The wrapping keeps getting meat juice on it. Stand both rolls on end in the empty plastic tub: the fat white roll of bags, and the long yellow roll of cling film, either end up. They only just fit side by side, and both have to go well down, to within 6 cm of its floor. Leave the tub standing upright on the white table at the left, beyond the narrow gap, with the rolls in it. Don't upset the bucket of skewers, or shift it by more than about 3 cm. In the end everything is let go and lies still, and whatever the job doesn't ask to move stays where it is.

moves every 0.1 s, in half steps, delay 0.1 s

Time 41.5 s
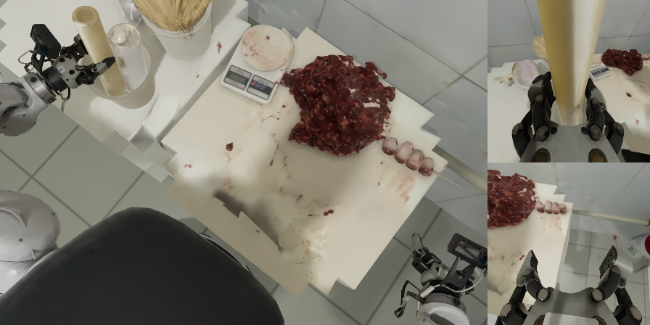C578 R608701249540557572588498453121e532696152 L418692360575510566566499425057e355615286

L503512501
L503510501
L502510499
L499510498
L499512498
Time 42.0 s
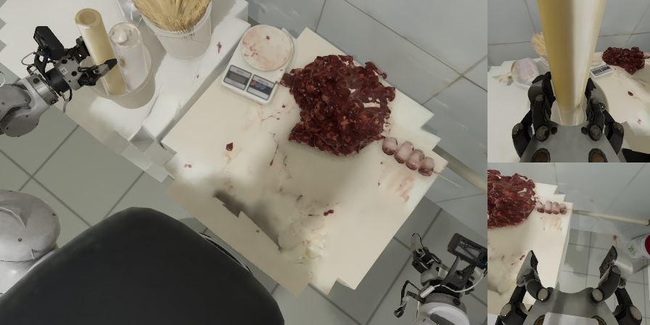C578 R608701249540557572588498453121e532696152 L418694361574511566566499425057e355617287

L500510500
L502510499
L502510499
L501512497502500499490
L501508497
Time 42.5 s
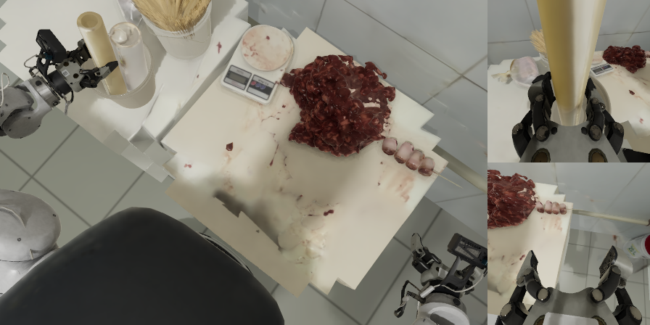C578 R608701249540557572588498453121e532696152 L418697360574510566566499425057e356619288

L501510497
L500510500
L499512498502500499490
L499510498
L499508498
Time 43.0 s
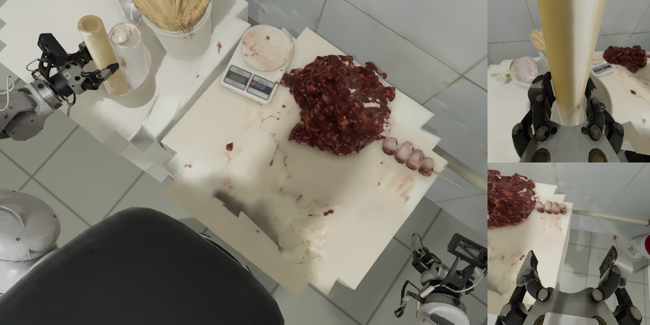C578 R608701249540557572588498453121e532696152 L418699360574509566567499425057e356621289

L500504500
hold
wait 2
L487500487507502491490
L474496476516502484490
L469498472515502482490
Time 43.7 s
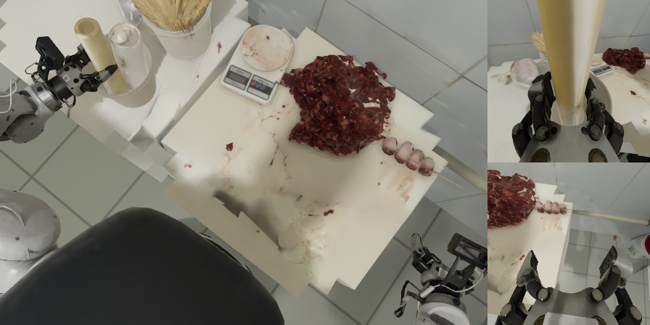C578 R608701249540557572588498453121e532696152 L416699359575503566566499425057e357624290

L473500474514500485490
L475502478512500486490
L475504478512500486490
L486506488507500491527
L491506493502500496527
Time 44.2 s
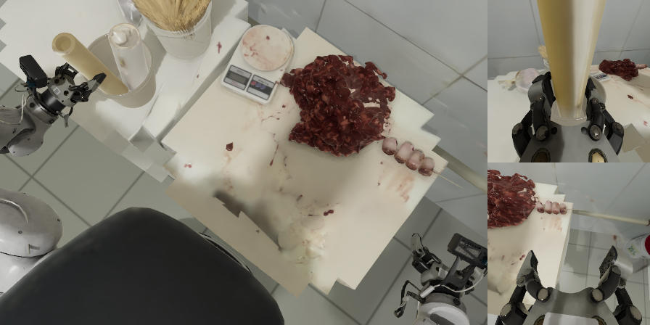C578 R608701249540557572588498453121e532696152 L410697354574485565566499425058e358631293

L495504496501502497524
L497504495499502498506
L498504497
L500502496
hold
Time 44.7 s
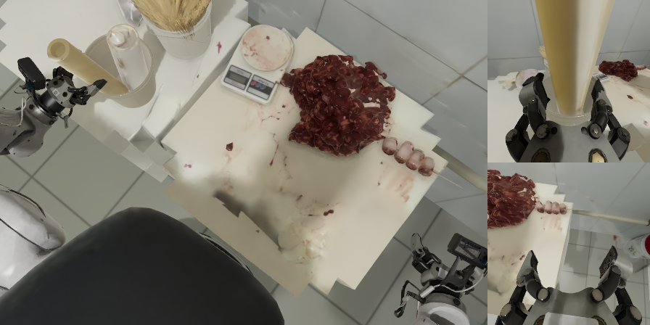C578 R608701249540557572588498453121e532696152 L410698353574483565566499425083e358633291

L485494486493498509500
L485494486493498509500
L491498493
hold
hold
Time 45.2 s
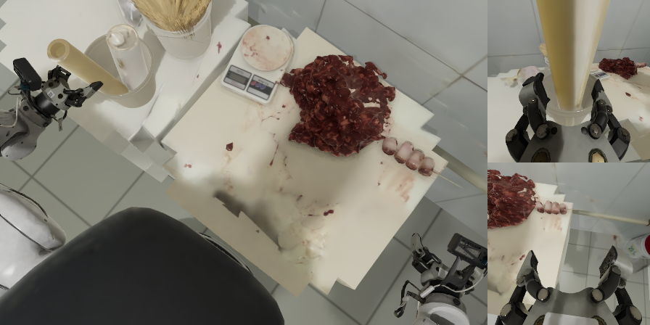C578 R608701249540557572588498453121e532696152 L408697351574488566566499425083e358628292

hold
hold
L485494486495502508500
L480494482494502506500
L467488476493500509500
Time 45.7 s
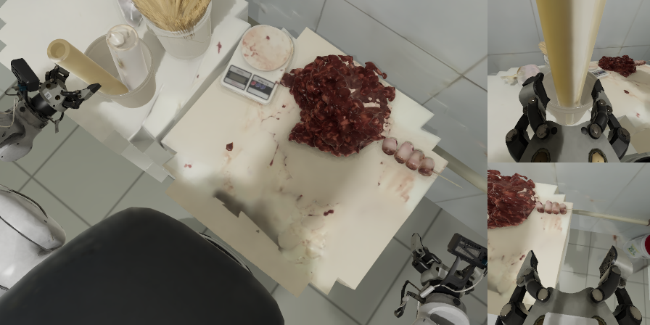C578 R608701249540557572588498453121e532696152 L406697350575492566566499425083e358626292

L482490481
L475488482495500508500
L477488477493502509500
L472488477492502510500
L483496482494500506500
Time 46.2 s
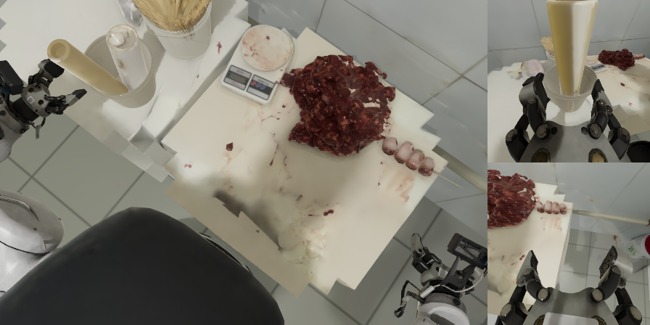C578 R608701249540557572588498453121e532696152 L399694344575500566566500425083e357618290

L485496486496500505500
L487494487494500506500
L486494488494500506500
L488496488e491486482
L491498489497502502500e489490481
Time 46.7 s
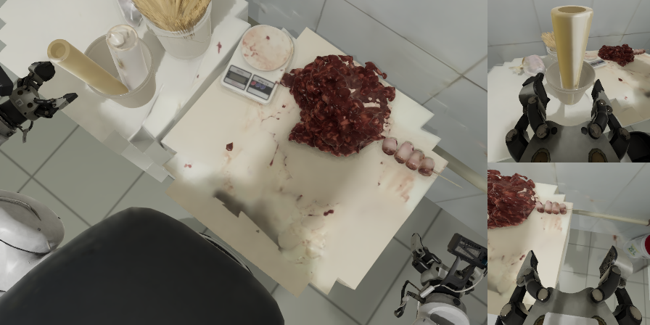C578 R608701249540557572588498453121e532696152 L396693341575506566566500425083e357612288

L494494494497500502500
L493494492
L492494491497500502500
L494498494
L496500498
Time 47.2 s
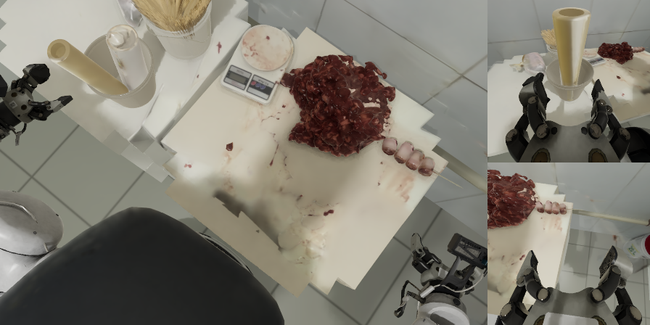C578 R608701249540557572588498453121e532696152 L394692340575509566566500425083e356609285

Le494500490
Le494500490
hold
hold
hold
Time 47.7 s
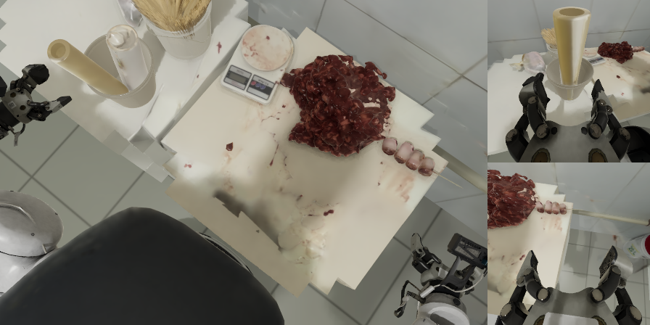C578 R608701249540557572588498453121e532696152 L393692339575510566566500425083e355609284

hold
hold
hold
hold
hold
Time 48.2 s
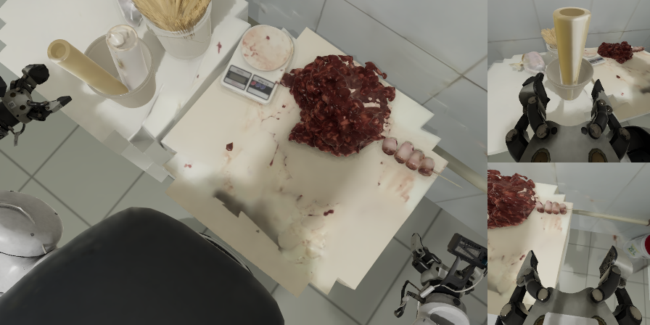C578 R608701249540557572588498453121e532696152 L393692339575510566566500425083e355609284

hold
hold
hold
hold
hold
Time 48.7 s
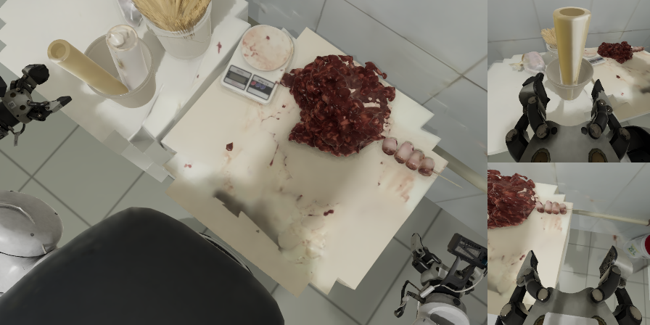C578 R608701249540557572588498453121e532696152 L393692339575510566566500425083e355609284

hold
hold
hold
hold
hold
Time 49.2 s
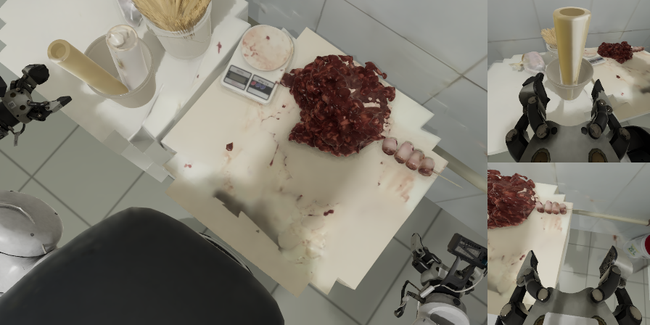C578 R608701249540557572588498453121e532696152 L393692339575510566566500425083e355609284

done
